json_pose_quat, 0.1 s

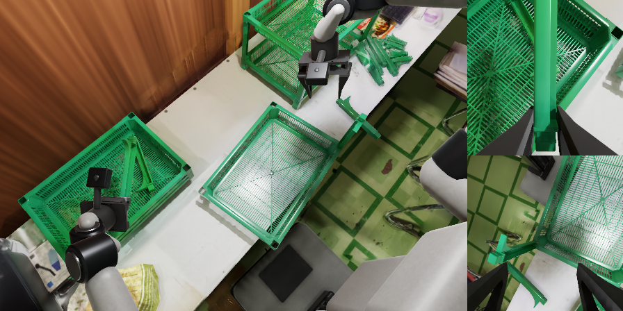R 367 -241 299, -47 17 -87, 80 49 -34, 63. L 531 270 172, 35 -48 -80, -73 -68 9, 20. Camera 216 195 861, 29 -27 -92, -68 -73 0
{"right": {"position": [0.367, -0.241, 0.299], "rotation": [0.252, -0.502, -0.826, 0.052], "gripper": 0.063}, "left": {"position": [0.531, 0.270, 0.172], "rotation": [0.162, 0.875, -0.368, 0.270], "gripper": 0.020}}

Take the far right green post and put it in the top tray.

{"right": {"position": [0.347, -0.267, 0.295], "rotation": [0.219, -0.499, -0.835, 0.076], "gripper": 0.065}, "left": {"position": [0.543, 0.299, 0.162], "rotation": [0.127, 0.903, -0.318, 0.259], "gripper": 0.000}}
